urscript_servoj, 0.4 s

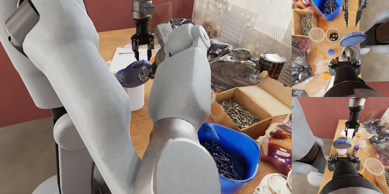R joints -29 29 -19 131 31 -41 -55, 261 -24 232, -7 70 -71, 100 10 0, 41. L joints 108 57 -59 -126 -79 38 27, 310 137 210, -1 -9 -100, -100 2 1, 43. Camera 27 -646 653, 28 75 -60, 94 -35 0
servoj([-0.5008, 0.5056, -0.3401, 2.2785, 0.5425, -0.7242, -0.9604]) # right
rq_move(152) # right
servoj([1.8818, 0.9879, -1.0378, -2.1995, -1.3784, 0.6686, 0.4672]) # left
rq_move(147) # left

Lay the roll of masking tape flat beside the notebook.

rq_move(154) # right
servoj([1.8217, 1.0432, -1.0019, -2.3536, -1.6702, 0.7138, 0.1951]) # left
rq_move(150) # left
